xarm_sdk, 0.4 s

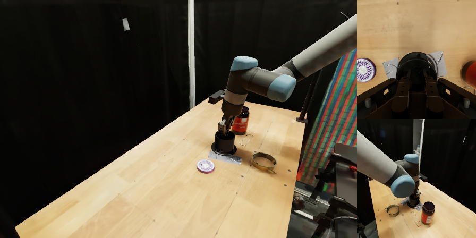R 589 84 70, 14 1 -99, 2 -100 -1, 19. Camera 339 660 464, 58 -67 -47, -77 -64 -3
arm.set_servo_cartesian([589.1, 83.6, 69.7, -179.6, -8.2, 1.3])
arm.set_gripper_position(187)

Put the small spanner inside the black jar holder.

arm.set_servo_cartesian([586.4, 84.4, 62.8, -179.8, -7.8, 1.4])
arm.set_gripper_position(338)
